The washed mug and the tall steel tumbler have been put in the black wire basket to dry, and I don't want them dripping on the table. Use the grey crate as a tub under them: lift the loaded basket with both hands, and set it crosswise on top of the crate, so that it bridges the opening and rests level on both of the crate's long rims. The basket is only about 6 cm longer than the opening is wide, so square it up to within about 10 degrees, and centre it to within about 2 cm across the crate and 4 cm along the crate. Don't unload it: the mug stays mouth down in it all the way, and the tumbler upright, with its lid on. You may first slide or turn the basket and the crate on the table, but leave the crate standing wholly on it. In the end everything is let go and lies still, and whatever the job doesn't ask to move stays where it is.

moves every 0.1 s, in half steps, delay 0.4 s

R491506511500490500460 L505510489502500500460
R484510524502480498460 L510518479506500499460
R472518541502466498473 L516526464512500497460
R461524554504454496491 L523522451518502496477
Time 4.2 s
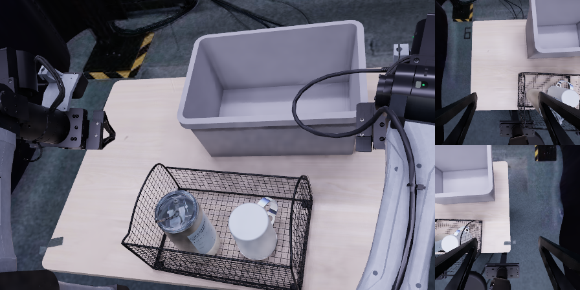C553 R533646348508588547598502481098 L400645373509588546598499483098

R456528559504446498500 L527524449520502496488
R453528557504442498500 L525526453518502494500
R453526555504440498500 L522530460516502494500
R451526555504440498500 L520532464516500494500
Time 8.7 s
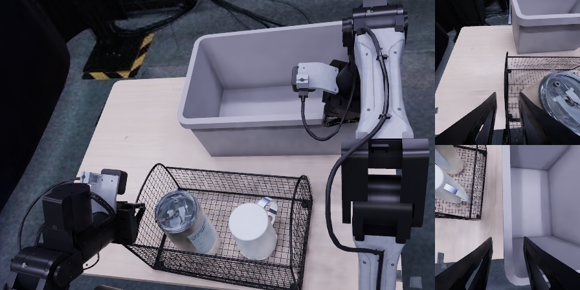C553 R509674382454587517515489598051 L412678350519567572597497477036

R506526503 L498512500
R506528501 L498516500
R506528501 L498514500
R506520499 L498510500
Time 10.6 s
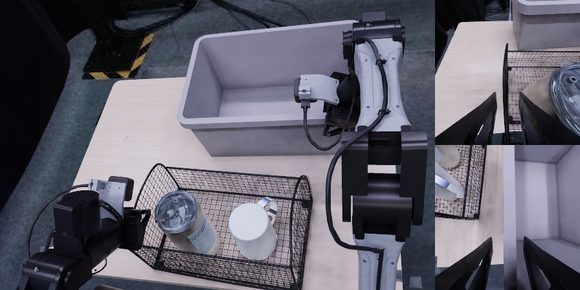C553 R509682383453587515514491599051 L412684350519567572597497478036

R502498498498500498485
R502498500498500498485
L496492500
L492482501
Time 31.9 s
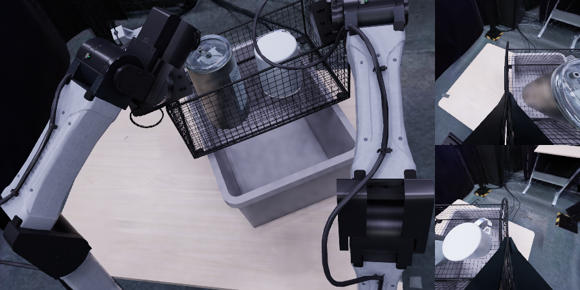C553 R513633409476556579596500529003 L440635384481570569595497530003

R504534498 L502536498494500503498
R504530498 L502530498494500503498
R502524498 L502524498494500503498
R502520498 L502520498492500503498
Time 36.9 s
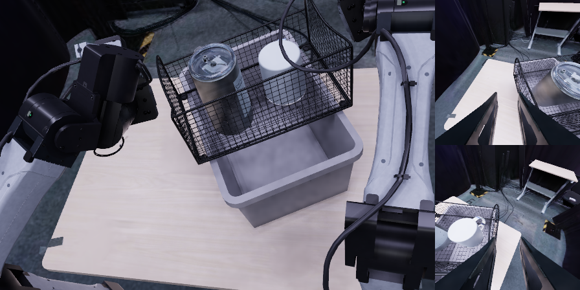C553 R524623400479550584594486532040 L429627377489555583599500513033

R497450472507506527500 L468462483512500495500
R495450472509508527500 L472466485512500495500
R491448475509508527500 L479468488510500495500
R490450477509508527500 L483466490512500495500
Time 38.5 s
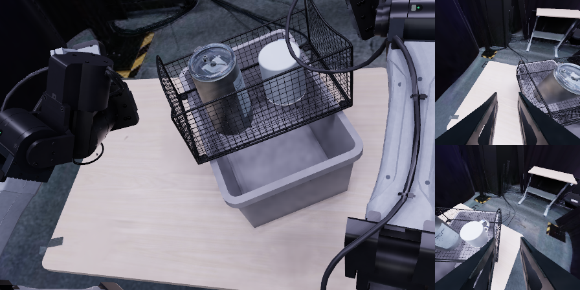C553 R525617395475544586595492531040 L424623374492552585599498511033

hold
hold
R502504504
R502504504
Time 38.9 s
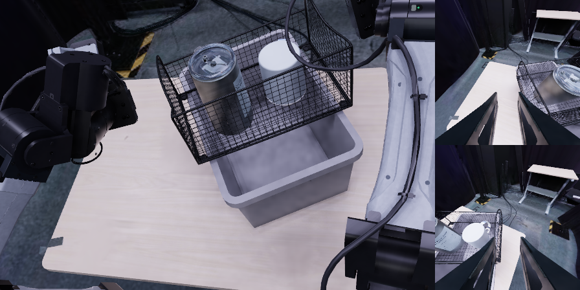C553 R525616395475544586596497529040 L424622374491551585599498511033

R502504504
R502504502
R502504502
R502504502
R502504502
R502504502
R500504502
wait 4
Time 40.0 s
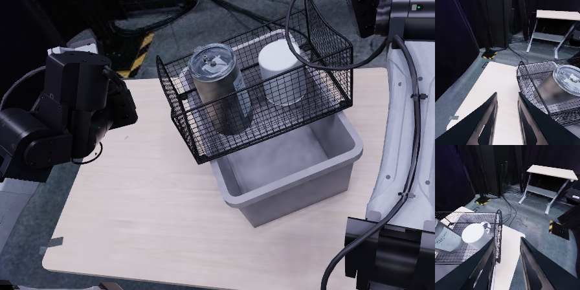C553 R525616395476544587596497529040 L424622374491551585599498511033

hold
hold
hold
hold
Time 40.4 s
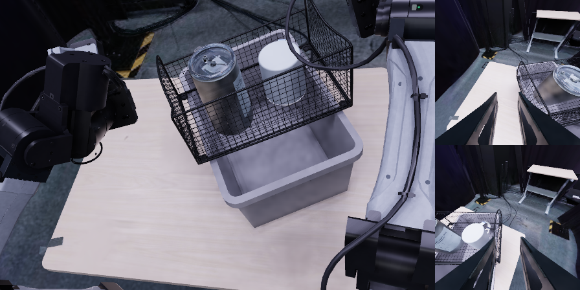C553 R525616395475544587596497529040 L424622374491551585599498511033

hold
hold
hold
hold
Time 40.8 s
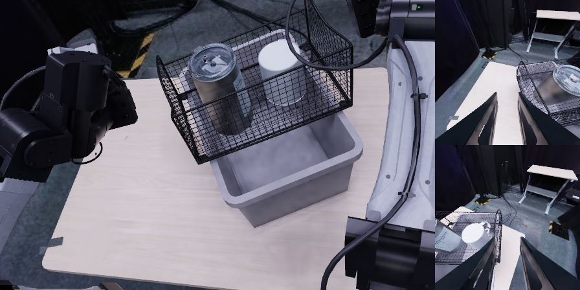C553 R525616395476544587596496529040 L424622374491551585599498511033

hold
hold
hold
hold
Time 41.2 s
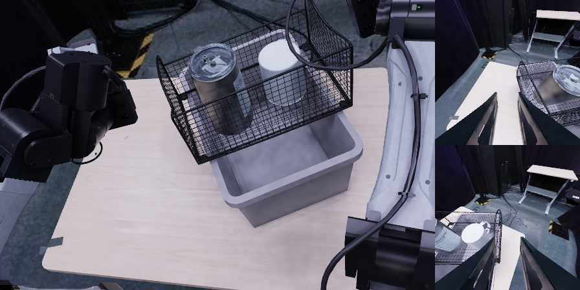C553 R525616395476544587596496529040 L424622374491551585599498511033

done
